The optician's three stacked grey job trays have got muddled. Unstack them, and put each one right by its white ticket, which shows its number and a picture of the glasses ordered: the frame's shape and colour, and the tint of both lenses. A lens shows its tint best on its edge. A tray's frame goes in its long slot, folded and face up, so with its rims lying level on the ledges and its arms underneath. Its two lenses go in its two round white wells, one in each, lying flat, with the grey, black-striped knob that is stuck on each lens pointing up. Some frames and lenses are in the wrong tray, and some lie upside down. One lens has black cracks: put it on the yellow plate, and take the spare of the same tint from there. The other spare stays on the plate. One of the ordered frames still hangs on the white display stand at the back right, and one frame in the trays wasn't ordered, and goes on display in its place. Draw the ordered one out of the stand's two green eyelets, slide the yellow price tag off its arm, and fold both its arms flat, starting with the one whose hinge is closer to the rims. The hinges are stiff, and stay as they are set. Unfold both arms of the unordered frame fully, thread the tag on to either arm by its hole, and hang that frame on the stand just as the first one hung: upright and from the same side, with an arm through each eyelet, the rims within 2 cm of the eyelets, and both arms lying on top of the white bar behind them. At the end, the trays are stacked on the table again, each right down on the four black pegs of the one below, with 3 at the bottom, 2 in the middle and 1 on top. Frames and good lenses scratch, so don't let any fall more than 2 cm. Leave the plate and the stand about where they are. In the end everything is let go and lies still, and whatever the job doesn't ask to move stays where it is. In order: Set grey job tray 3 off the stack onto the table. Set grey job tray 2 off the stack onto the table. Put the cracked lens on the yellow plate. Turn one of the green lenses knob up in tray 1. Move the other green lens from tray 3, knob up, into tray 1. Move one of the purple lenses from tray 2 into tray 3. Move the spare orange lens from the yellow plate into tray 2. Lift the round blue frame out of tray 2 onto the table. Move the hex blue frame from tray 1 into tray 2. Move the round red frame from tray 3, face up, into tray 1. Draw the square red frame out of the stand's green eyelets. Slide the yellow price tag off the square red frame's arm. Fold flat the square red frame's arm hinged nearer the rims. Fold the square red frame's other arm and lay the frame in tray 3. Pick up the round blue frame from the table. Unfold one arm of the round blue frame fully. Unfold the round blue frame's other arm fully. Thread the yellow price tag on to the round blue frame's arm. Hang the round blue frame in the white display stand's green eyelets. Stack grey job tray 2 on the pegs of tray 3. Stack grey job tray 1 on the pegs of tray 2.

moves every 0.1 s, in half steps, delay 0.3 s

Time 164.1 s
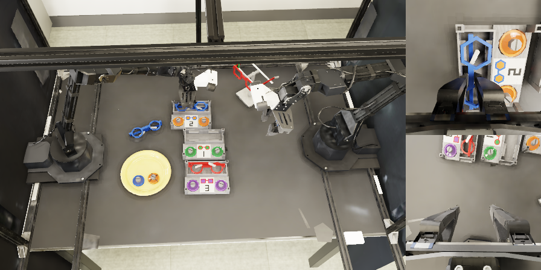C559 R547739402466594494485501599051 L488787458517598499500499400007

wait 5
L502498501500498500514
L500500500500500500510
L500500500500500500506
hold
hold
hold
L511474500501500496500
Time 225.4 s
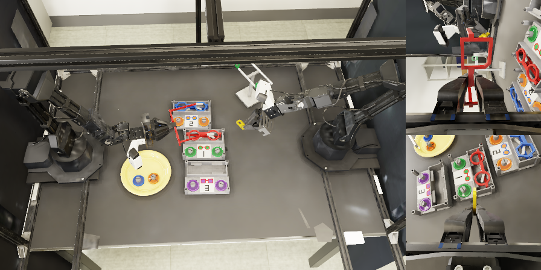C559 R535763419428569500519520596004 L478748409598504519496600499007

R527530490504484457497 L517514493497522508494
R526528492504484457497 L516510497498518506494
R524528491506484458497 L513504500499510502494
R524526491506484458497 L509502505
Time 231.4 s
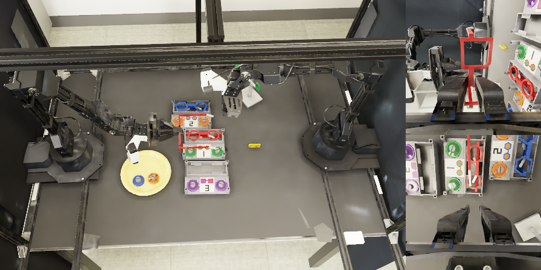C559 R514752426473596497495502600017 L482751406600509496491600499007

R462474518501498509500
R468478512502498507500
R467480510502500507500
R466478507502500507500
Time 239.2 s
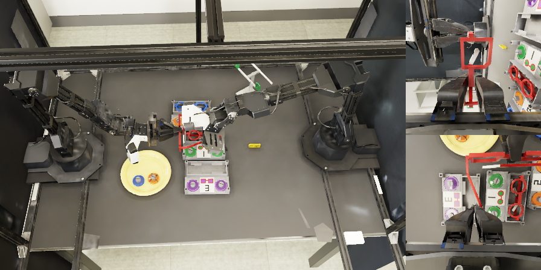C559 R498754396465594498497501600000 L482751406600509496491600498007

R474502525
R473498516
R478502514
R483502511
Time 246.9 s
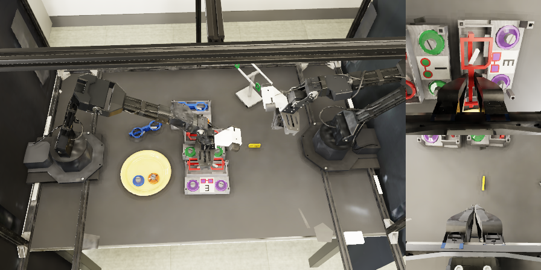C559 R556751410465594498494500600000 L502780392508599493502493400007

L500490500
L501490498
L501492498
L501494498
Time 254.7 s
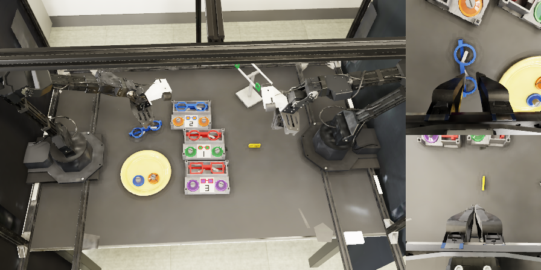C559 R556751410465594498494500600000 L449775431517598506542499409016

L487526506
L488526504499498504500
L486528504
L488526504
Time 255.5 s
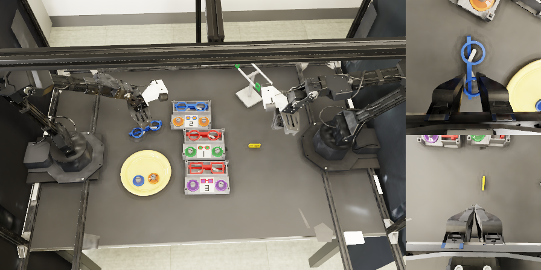C559 R556751410465594498494500600000 L447780433517598508544499410016

L494512498
L494508498
L496504499
hold
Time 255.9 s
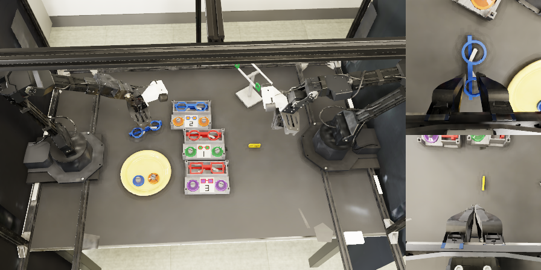C559 R556751410465594498494500600000 L446781433516598508544500410016

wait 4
L501510503
L498520499
L500524500
L500516500
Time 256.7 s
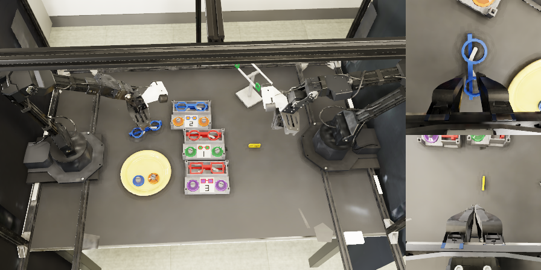C559 R556751410465594498494500600000 L446782433515599507544500410016

L500514500
L500514500
L498516499
L500516500
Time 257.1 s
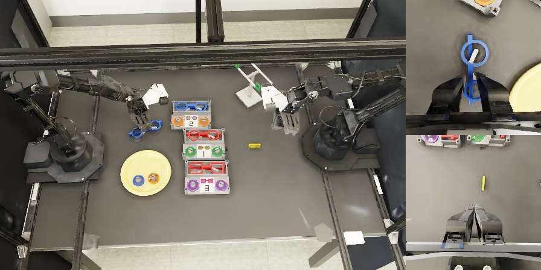C559 R556751410465594498494500600000 L446785433515599507544500410016

L498516499
L498510499
hold
hold
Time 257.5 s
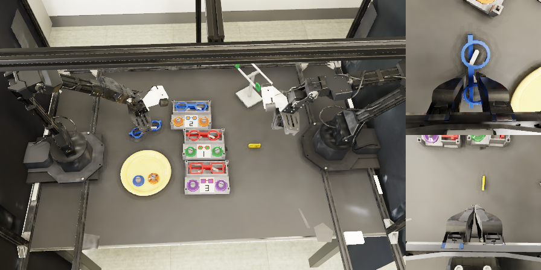C559 R556751410465594498494500600000 L445788433515599507544500410016

hold
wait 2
R500500500500500500530 L500500500500498500484
R500500500500500500530 L502498501500498500484
R501500498500500500521 L500500500500498500494
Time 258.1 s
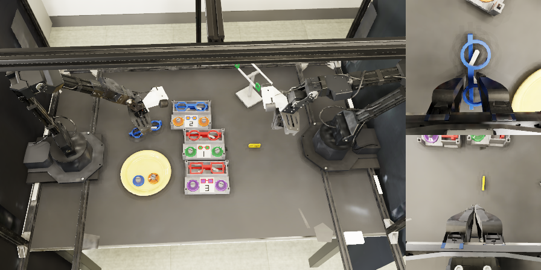C559 R556751410465594498494500600000 L445789433515599507544500410016

L502500501500498500494
L502498501500500500494
hold
hold
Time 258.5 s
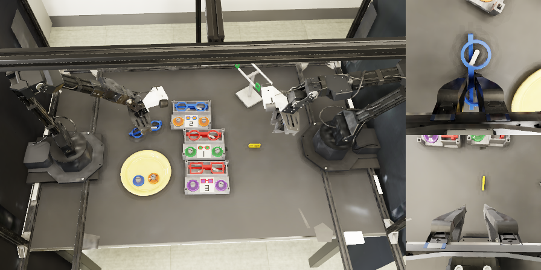C559 R556751410465594498494500600029 L445789433515599507544500410007

R492498497497506509500 L513484500503502497494
R485494495496510518500 L521466501505502493494
R477490492493516527500 L521446501505502493494
R472488490489518532500 L516434501502502494494
R467486491486520535500 L514424496505508493494
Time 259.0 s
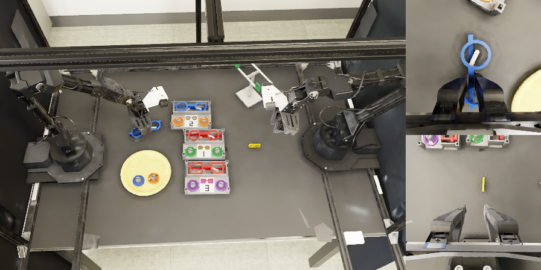C559 R556751410462592498497501600029 L445788433515599507544500410007

R467486491484520535500 L513420494508512490494
R466484488482520534500 L515434486512520483494
R466484488480520533500 L517452481515528480494
R466488488479518531500 L521462478519532477494
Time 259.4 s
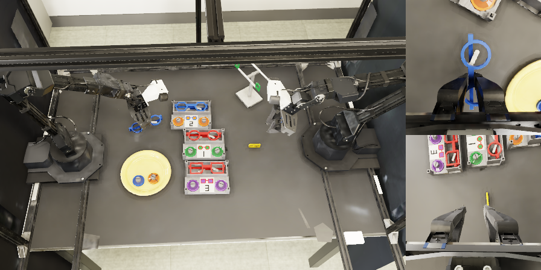C559 R550748408444583497509509599029 L447778433517598509543500410007

R466484488478516533500 L521464478519534475494
R463488489475516529500 L527462478521534476494
R464492487474516525500 L527462478521532476494
R462492493472516524500 L528464476521534476494
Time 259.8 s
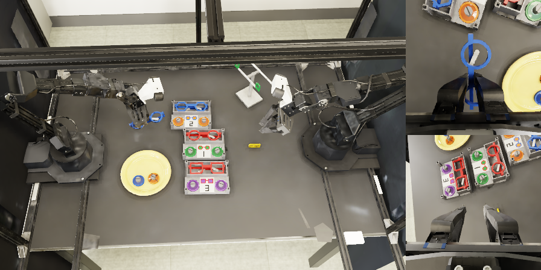C559 R544745407428570496520526595029 L450769431531594514529505404007

R463490496472514524500 L529462478523534476494
R463488496469514523500 L529462478523532476494
R463490496469512523500 L529462476523532476494
R463488496467510522500 L528462476523532476494
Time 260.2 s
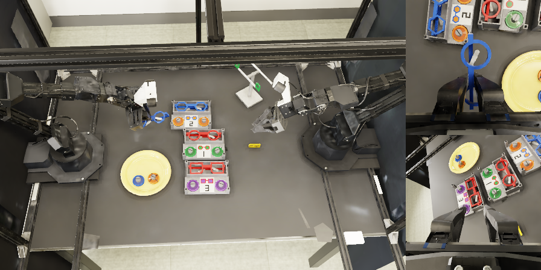C559 R538742405417555493524546585029 L454763427547586518512514402007

R464486494465510522500 L528464476525532477494
R466488494462508518500 L530462474525532477494
R464486494462506518500 L533462473527532478494
R462478493464502519500 L533464473526530479494
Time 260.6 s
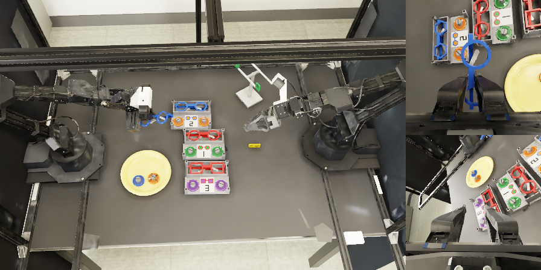C559 R531738403409540489521567571029 L459756424562576520496528404007

R460472492465500522500 L533464473526530479494
R461472491464500519500 L533470471527530482494
R461470491462498518500 L533472471527530482494
R462470493462496518500 L538464469528530480494
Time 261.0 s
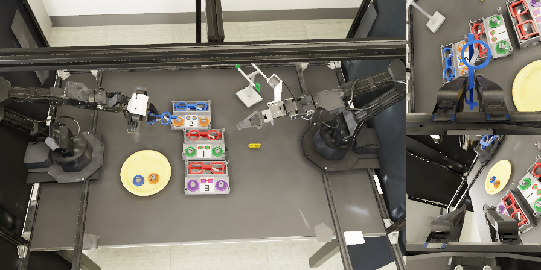C559 R525735402405526484515585550029 L464750420575564518484544412007

R461470495462494517500 L542454470529528476494
R464470494461494516500 L542456470529526476494
R464470494462492517500 L541458468531526477494
R462474487468490514500 L541460468531526477494
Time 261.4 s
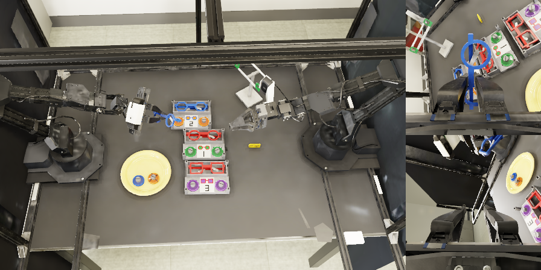C559 R519732400403513478507596526029 L470743416584552515476561425007

R457474479473488512500 L543458466533524478494
R454478480484492509500 L543460466531522477494
R455482482495496509500 L543460466528520476494
R469484485500498506500 L543460466526518475494
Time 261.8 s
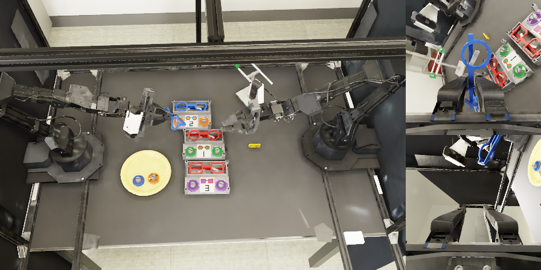C559 R512729398404500472500600502029 L476738412592539509473578444007

R479486488 L543460466529518476494
R489486494 L543460466529518476494
R495488496 L542464466528518476494
R497488497 L530470474519514481494
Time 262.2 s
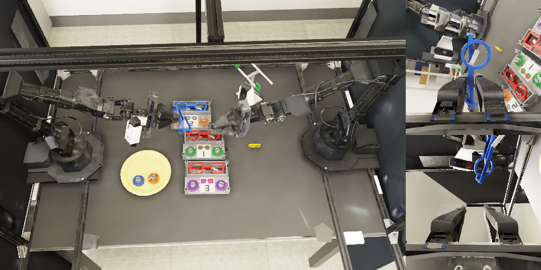C559 R506728395405497469498600496029 L482733407597526504477591465007

R499488497 L525474477517510483494
R499488497 L524474479518510485494
R499488497 L525476477516510484494
R499488497 L522478480513508486494
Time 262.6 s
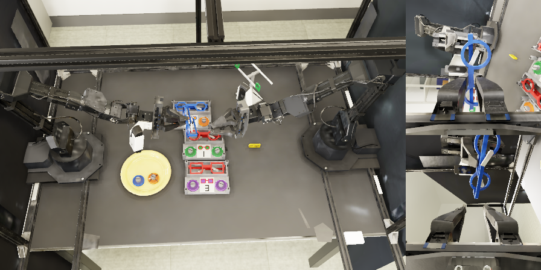C559 R505728395405497469498600496029 L488729402599515498485597482007

R501492498 L516480484508506490494
R500494500 L513482486505504491494
R503494499 L513482486508504490494
R500494500 L517480483508506488494
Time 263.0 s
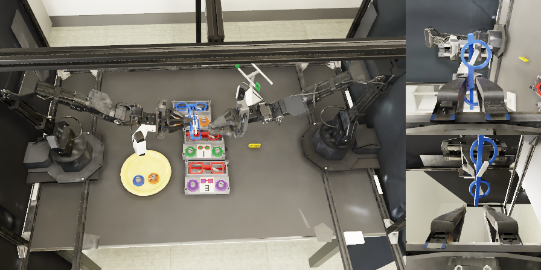C559 R504727395405496469497600497029 L491727400599509494490599492007

L517478483508506488494
L513480486506504489494
L510482491503504492494
L506486494
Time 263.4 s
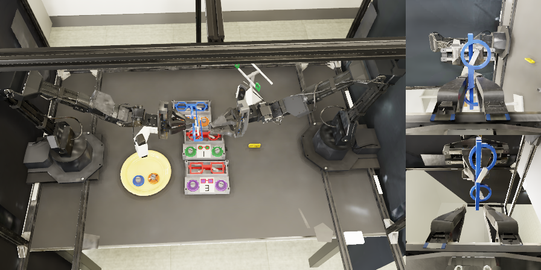C559 R504726395405495469496600498029 L493727398600506493494600498007

L504488495
L503486497
L505488498
L503488499
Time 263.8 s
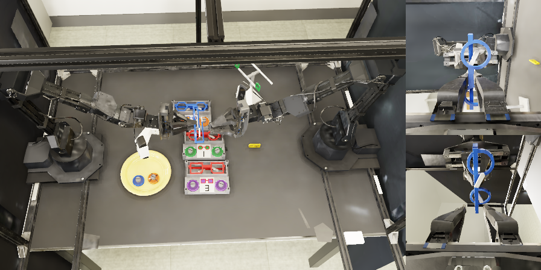C559 R504726395405495469496600498029 L494726397599504491496600502007

L501492496
L501494498
L501496498
hold
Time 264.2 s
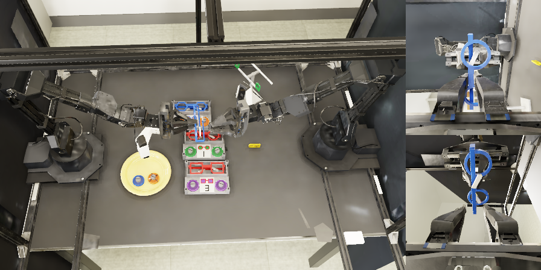C559 R504726395405495469496600498029 L495725397600503491497600501007

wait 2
R494500498
R486498497
R480498495500498500500
R479502493
R481502493
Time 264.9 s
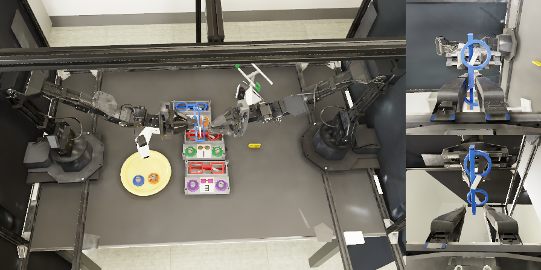C559 R504726395405495469495600498029 L495724397600503491497600500007

R485504495499498497500
R486504493
R484504492499496497500
R486504493
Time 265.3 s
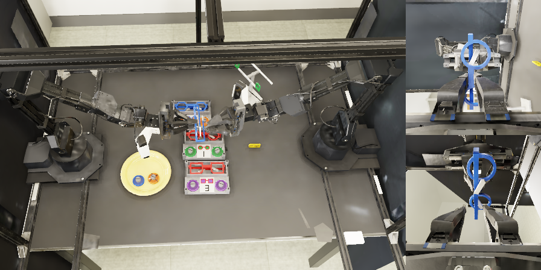C559 R501725394405494469494600498029 L495724397600503491497600500007

R491506497
R496506499
R496506499
R496506501
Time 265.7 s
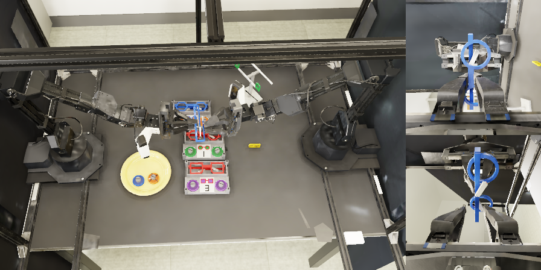C559 R499724393406494467495600498029 L495724397600503491497600500007

R498506499
hold
hold
hold
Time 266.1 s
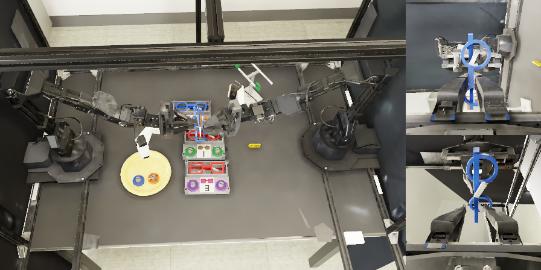C559 R498724393406495467495600498029 L495724397600503491497600500007

hold
hold
hold
R498502499
R498502499
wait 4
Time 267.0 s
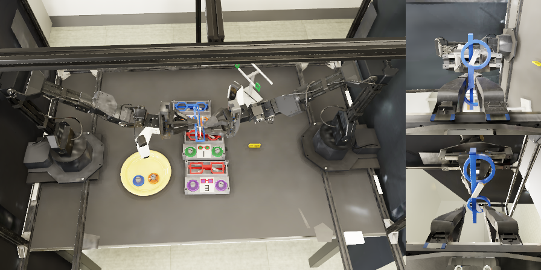C559 R498725393406495467496600498029 L495724397600503491497600500007

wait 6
R499500497500500500495
R499500497500500500495
R501502498500500500495
R501500498500500500495
R500500500500500500495
R500500500500500500495
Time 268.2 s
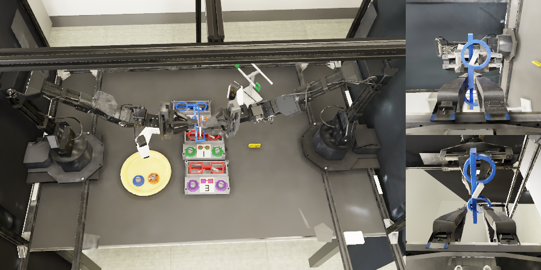C559 R498725393406495467496600497025 L495724397600503491497600500007

R500502500501500498495
R500500500500500500495
R500500500500500500495
R501498498500498500495
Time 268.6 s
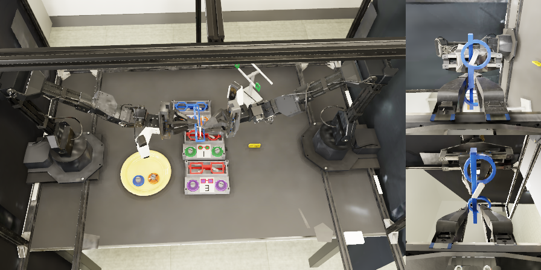C559 R498725393406495467496600497018 L495724397600503491497600500007

R500500500500498500495
R499498502500500500495
R499500504498502499495
R499500504498500499495
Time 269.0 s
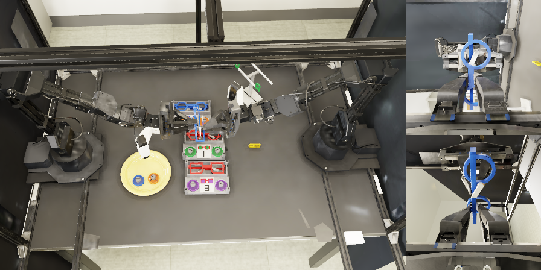C559 R498725393406495467496600498011 L495724397600503491497600500007

R500502500498500499495
R501502503500502500495
R500502500500500500495
R500502500500500500509
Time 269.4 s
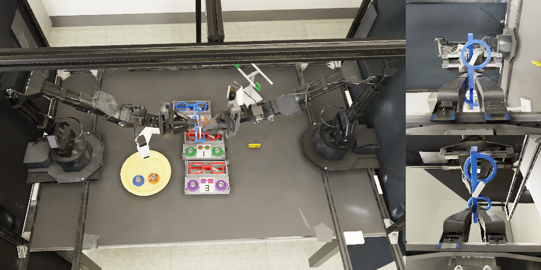C559 R498725393406495466496600498006 L495724397600503491497600500007

R508502503500508500500
R516502503500514500500
R518502504498522499500
R518504502499526497500
R517502500499526497500
R518502502496528499500
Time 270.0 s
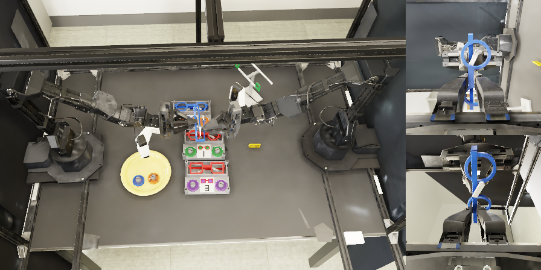C559 R499725393404494472495600498006 L495724397600503491497600500007

R519502500496528499500
R519502500496528499500
R515504499496528499500
R510504495496530499500
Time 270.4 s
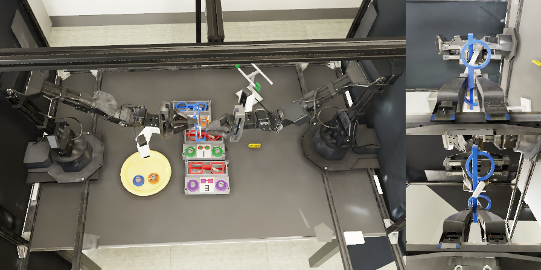C559 R500725393401495488495600498006 L495724397600503491497600500007

R510502495496532499500
R512502496496534499500
R517502495496538499500
R518502490498542499500
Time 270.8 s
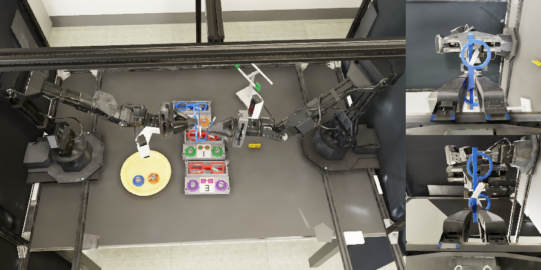C559 R503725393400495506495600498006 L495724397600503491497600500007

R524502481499542497500
R528504474497540497500
R521502476498526499500
R518504472499526497500
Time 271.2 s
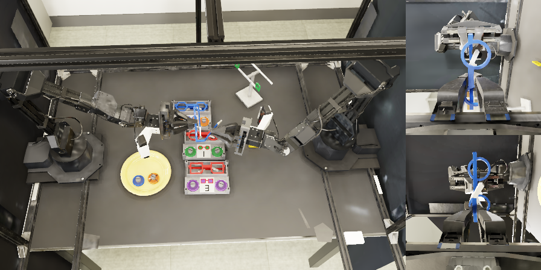C559 R505725391405496530495600497006 L495724397600503491497600500007

R513500475501528498500
R510502476501524498500
R510502476501526498500
R508500477501532498500 L501498504
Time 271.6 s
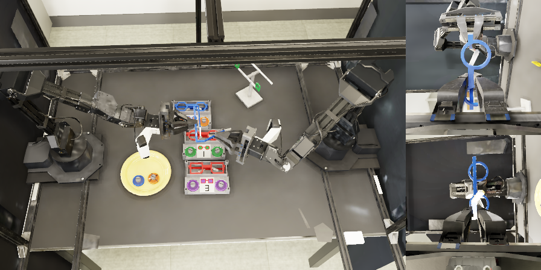C559 R508725388413498549495600496006 L495725396599503490497600500007

R507502481501522498500
R505500479501522498500 L499498504
R505500479501528498500
R502502482501520498500
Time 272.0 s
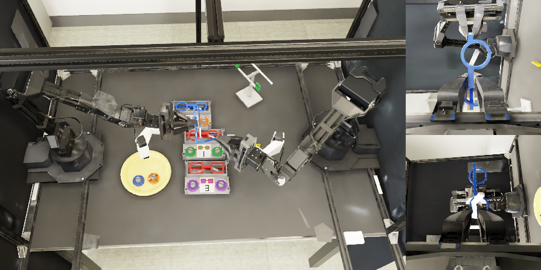C559 R509725386423499564495600496006 L495725396599503490497600501007

R504500482501514498500
R504498482501512498500
R501500484501508498500
R501500485 L501498504
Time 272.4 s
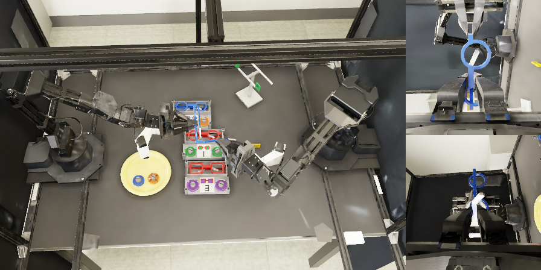C559 R510726384434499575495600497006 L495725396599503490497600501007

R502498488
R502498488
R502500488
R502498488 L501498504
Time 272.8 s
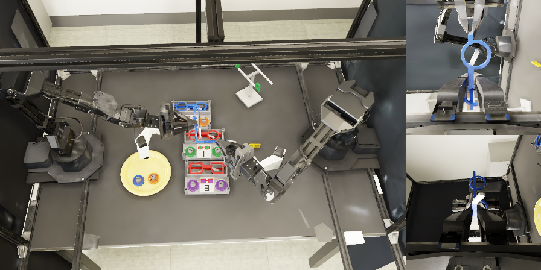C559 R510726384439500579495600497006 L495725396599503490497600501007

R500498489
R501498490
R501498492
R502498494
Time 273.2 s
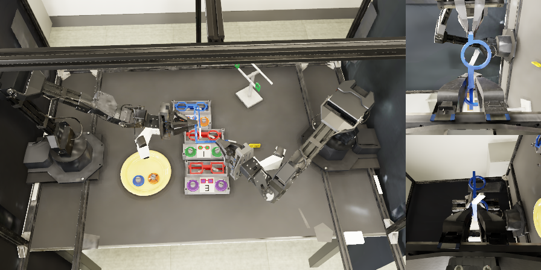C559 R510726384439500579496600497006 L495725396599503490497600501007

R502498494 L501498504
R503498492
R502498494
R502498494
R502498494500498500534
R502498494500498500534
R501498504500502500521 L499504496
R495496520 L500506487
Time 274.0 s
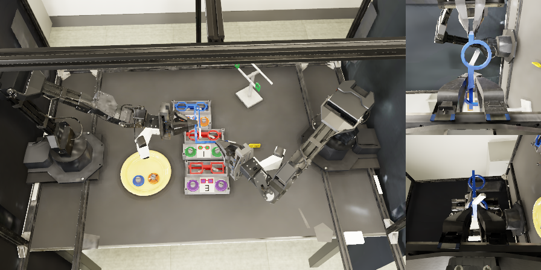C559 R510726383438500578496600497012 L495724396599502490498600500007

R497498522500506500500 L500504487
R496498518 L500506487
R499498508 L500506489
R525496509500490500500 L500504494
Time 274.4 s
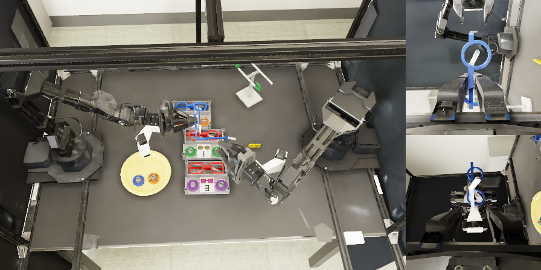C559 R511726380436500577497600497039 L495724398600502492498600500007

R550496513502480501500
R549498523501468503500 L501504498
R538502530504460501500
R521506537506456500500
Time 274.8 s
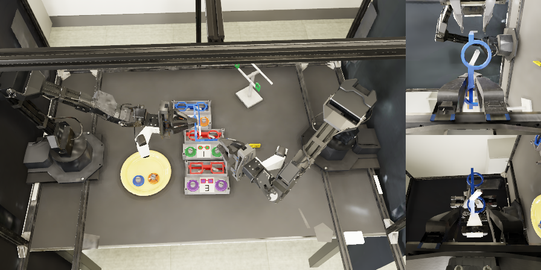C559 R512726383436500576497600497039 L495724397600502491498600500007

R511506540506456500500
R506508538506454500500
R504510537506454500500
R503512533508454501500
